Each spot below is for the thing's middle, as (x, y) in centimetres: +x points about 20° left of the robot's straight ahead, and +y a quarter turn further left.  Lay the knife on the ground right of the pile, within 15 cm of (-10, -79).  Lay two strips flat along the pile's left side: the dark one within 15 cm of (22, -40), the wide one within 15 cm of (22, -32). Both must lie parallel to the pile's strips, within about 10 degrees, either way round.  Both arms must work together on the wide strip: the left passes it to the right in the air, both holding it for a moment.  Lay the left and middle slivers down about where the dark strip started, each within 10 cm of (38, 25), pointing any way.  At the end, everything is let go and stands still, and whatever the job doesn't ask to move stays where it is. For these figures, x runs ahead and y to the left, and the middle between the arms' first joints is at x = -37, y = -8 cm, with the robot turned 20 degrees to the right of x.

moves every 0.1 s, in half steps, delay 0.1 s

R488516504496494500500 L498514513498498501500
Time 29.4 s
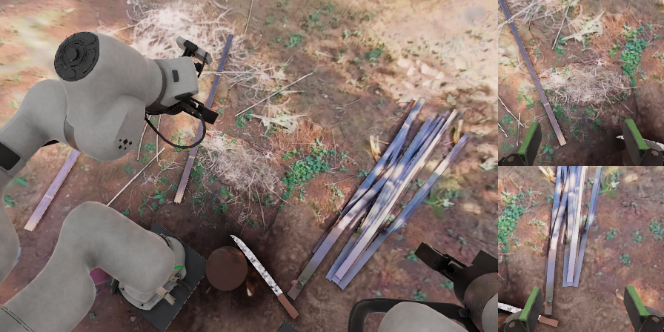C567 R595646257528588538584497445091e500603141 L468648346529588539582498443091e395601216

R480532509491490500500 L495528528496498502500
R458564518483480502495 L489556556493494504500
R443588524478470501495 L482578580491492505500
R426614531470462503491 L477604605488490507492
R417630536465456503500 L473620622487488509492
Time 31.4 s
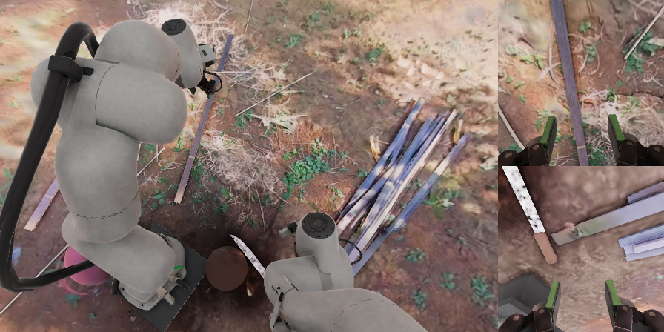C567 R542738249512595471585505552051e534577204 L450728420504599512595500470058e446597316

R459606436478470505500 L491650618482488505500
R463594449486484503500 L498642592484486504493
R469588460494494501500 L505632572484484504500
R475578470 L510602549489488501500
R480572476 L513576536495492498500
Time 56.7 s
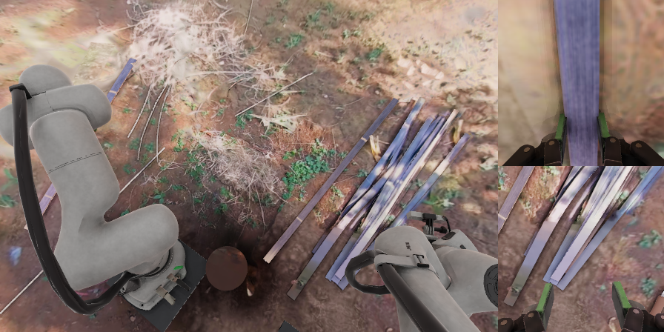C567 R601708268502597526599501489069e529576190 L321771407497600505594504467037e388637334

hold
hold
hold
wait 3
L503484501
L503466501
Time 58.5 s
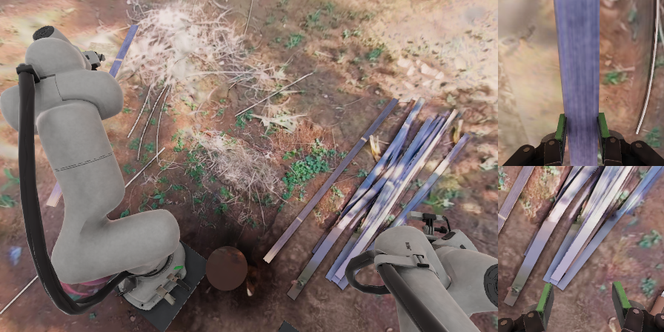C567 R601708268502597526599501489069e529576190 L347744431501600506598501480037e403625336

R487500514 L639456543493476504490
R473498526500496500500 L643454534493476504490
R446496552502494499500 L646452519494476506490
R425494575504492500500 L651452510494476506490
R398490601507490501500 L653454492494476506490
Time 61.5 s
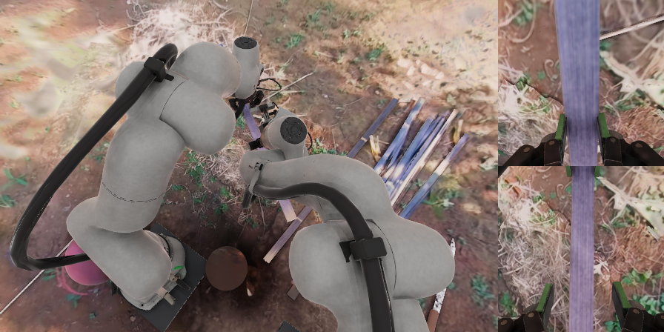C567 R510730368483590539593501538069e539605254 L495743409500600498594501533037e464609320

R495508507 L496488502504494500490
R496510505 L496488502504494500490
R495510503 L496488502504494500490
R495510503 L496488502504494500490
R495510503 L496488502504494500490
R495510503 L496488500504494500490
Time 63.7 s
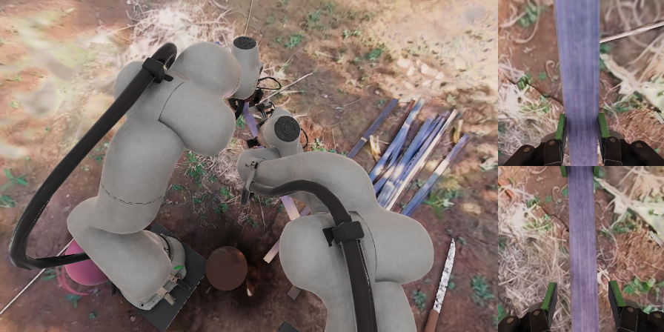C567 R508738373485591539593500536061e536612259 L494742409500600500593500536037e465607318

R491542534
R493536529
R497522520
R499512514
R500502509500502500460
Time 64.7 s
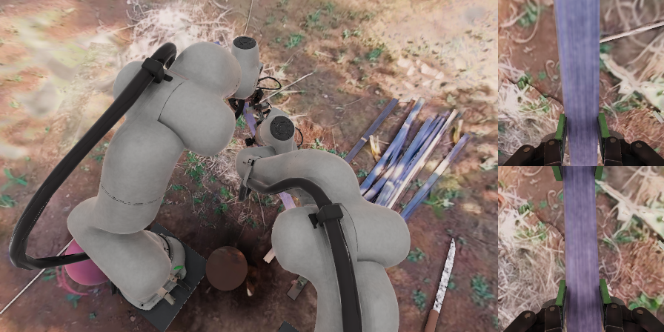C567 R507744378485591540593500536038e535620264 L494742409500600500593500536037e465607318

R502500499498500501462
hold
hold
hold
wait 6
L500502500500502500520
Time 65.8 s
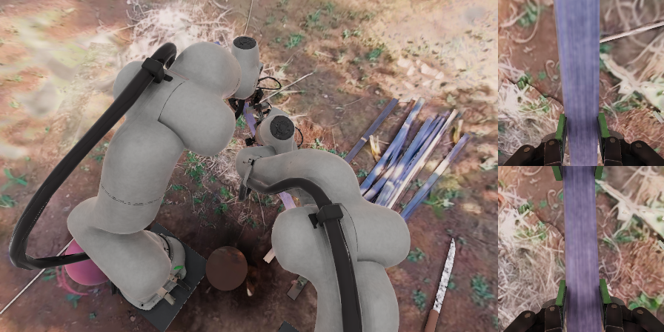C567 R507744378485591539593500536038e535620264 L494742409500600500593500536037e465607318

L500502500500502500520
L500500500500502500520
R496496502 L500500500500502500512
R490494503 L498502501
R488492504 L497502499
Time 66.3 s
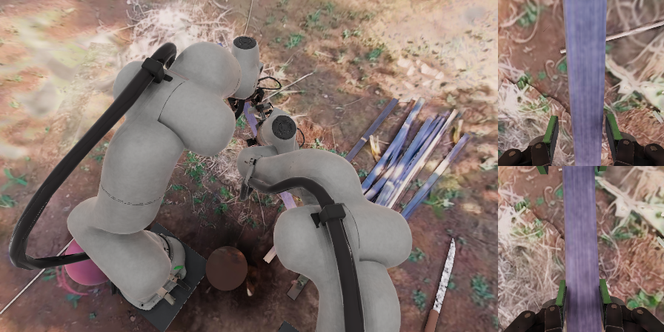C567 R508745378485591538594500535038e536620264 L494742409500600500593500536057e465607318

R490494503
R493494504
R495494503
R494494501
R494494501
R494496501
R494494501 L501480502
R494494501 L501460502
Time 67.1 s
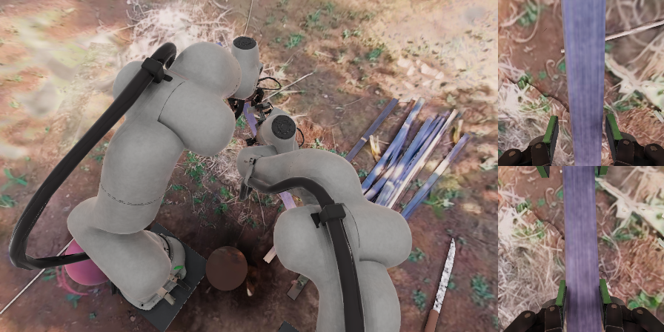C567 R508745378485591538593501535038e536620264 L494742409500600500593500536057e464606317

R494494501 L479430502500508500500
R494494501 L455408501499516503500
R509494491502506499490 L404420499497520504494
R524494480502512499490 L363440499497522504494
R555492459502526499490 L333476497497522504494
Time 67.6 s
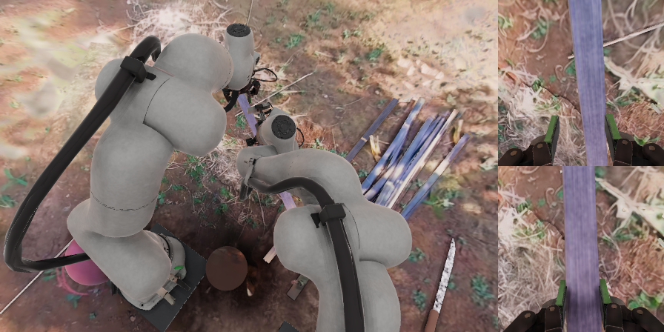C567 R508745378485591538594501535038e535619263 L485729412500600502596500527050e458601315

R582490437502540499490 L320500499497520504500
R611484411504552498490 L324514502499520503500
R625476394503560496490 L330520505499520503500
R631468381503564496490 L335522510501522502494
R635464375504566498490 L337520513502522504494
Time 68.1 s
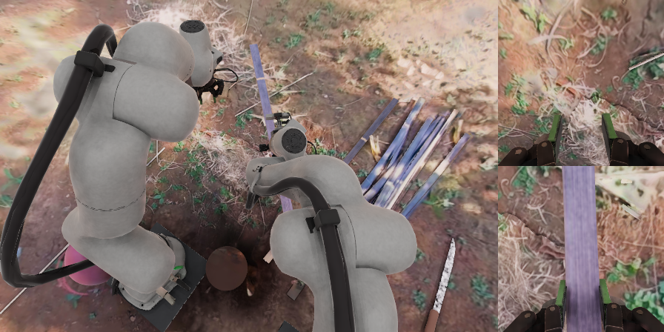C567 R528748368497591541600500507038e533615261 L450731413498600501599502515047e447597316

R628472379504568500490 L338520515502522504494
R621484383504568500490 L336522516502522504500
R603508397504568500490 L335526519501522502495
R587526412504568500490 L332530522501520502500
R564548434506566499490 L336542525501520502500
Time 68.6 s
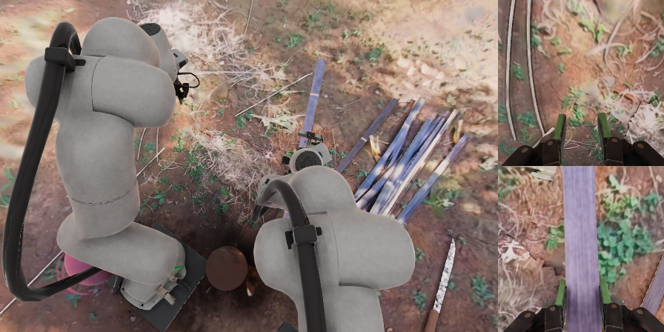C567 R549750350514591538594500466038e525611258 L417733413497600502600503502038e436598320

R551566452507562496490 L340550532503518501500
R538572473508554493490 L350568538503522501495
R530570488508546493490 L356582541503524501495
R524552507510532493490 L394602539502524499494
R522538515510520493490 L430616538502522499500
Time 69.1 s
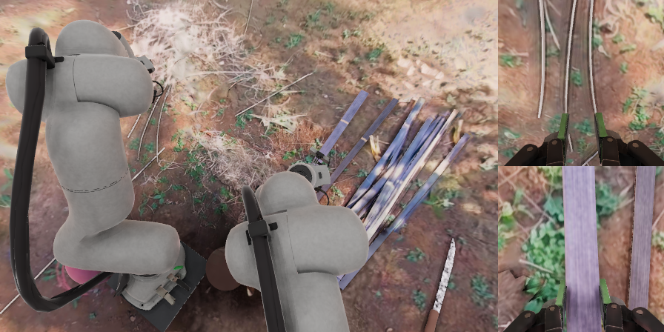C567 R553765341525592531579499439038e515620261 L387742414495600504599505488032e425604326

R523526517511512494490 L467608536502516499500
R525520516509508495490 L491596534501508497500
R524508514509506495490 L502574533
R521498514509506495490 L501560531
R518490513510506497490 L499542528
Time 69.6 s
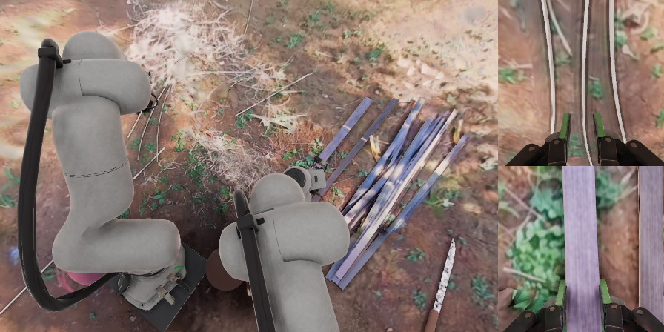C567 R554771342527591531577499437038e512627263 L383756415495600504598506481030e420613333

R516488509508506498490 L497530524
R518488508508506498490 L496522522
R517488507508506498490 L497518520
R517488507508506498490 L499518519
R517488507507506496490 L499518519
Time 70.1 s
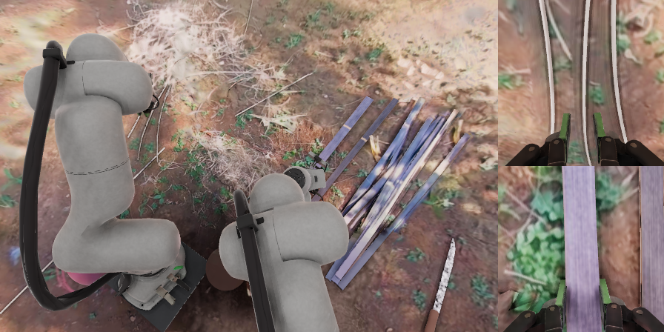C567 R554771343527591531577499436038e512627264 L383757416495600504598506481030e420615335

R517488507507506496490 L499518519
R517488507507506496490 L499518519
R517488507507504496490 L500518516
R517488507507504496490 L500520516
R515488506505504497490 L499518514
R514488504505504497490 L500516513
R514488504505504497490 L500514513
R514488504505504497490 L499512512
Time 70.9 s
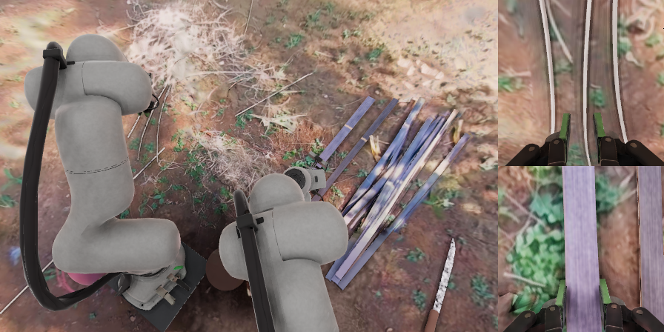C567 R555771343527591532576499436038e512628264 L383758417495600504598506481030e419615335

R514488504505504497490 L499512512
R512488505505502497490 L500512509
R511490503 L500512509
R507492501 L500512509
R504494500 L500512509
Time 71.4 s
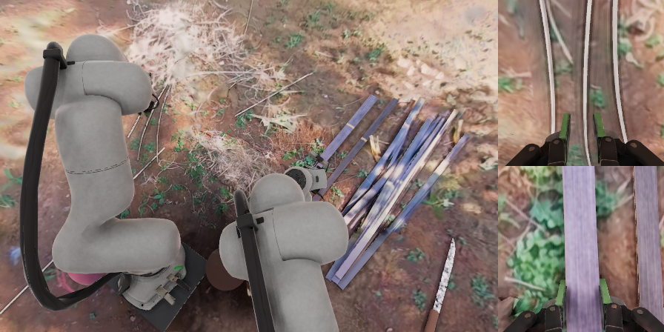C567 R556770344528590533576500435038e512628264 L382758417495600504598506481030e419616335

R504496498 L500512509
R504496498 L500512509
R504496498 L499508507
R504496498 L500504504
R504496498
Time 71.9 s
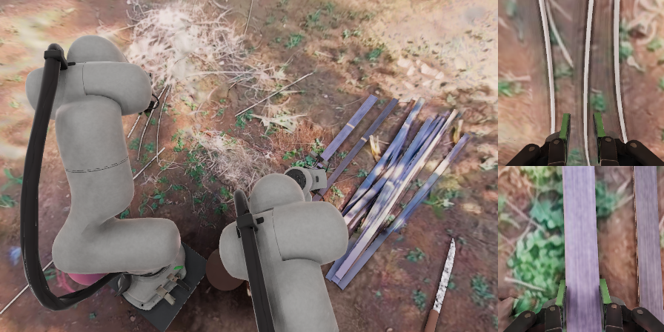C567 R556770344528590533576500435038e512628264 L382760418496600505598505482030e418617336

R504496498
R504496498
R503496496
R500498496
R498498496
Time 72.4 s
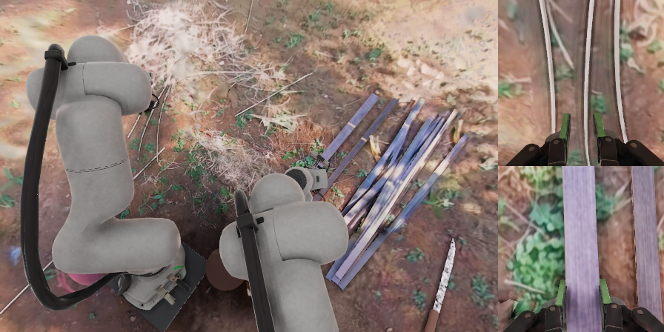C567 R557770344529590534576500435038e512628264 L382760419496600505598505482030e418617336

R498498496
R498498496
R500500496498500501519 L502514499500502500495
R500500496498500501519 L504528498500504500495
R500500496498500501519 L504542498500506500493
